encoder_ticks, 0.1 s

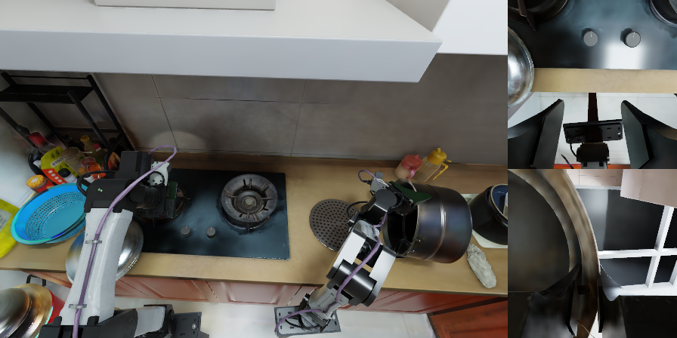R joints -41 96 51 53 28 -100, 278 -621 287, 35 -93 14, 4 16 99, 15. L joints -3 80 100 -81 2 2, 269 213 284, 48 -5 -87, -10 -100 0, 61. Camera -75 -40 873, 65 -4 -76, -6 -100 1
1576,3138,2632,2654,2366,915,15,2014,2957,3184,1125,2066,2074,61

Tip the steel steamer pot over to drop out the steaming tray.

1529,3123,2724,2389,2300,1052,0,2014,2957,3184,1125,2066,2074,62
